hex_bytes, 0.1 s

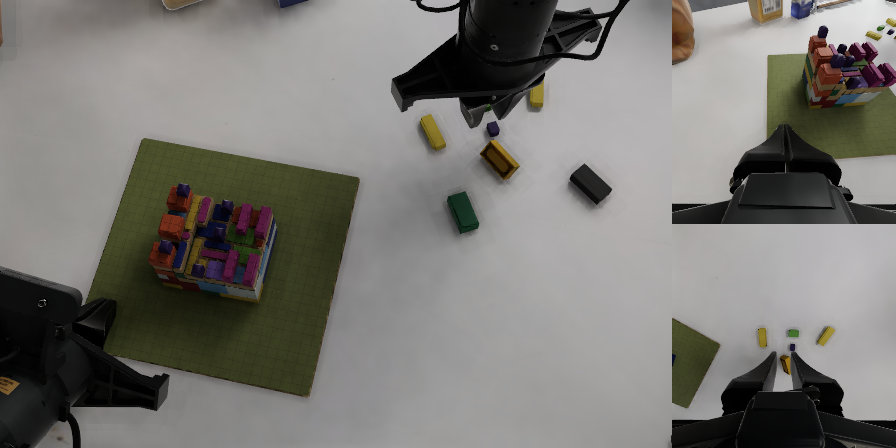R 105 637 382, -1 100 0, 93 0 37, 18. L -201 674 218, 21 68 71, 96 0 -29, 0. Camera 688, -2 92 40, 100 2 0

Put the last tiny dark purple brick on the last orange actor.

80081A8197FB800816CF3800800800800800800FFF
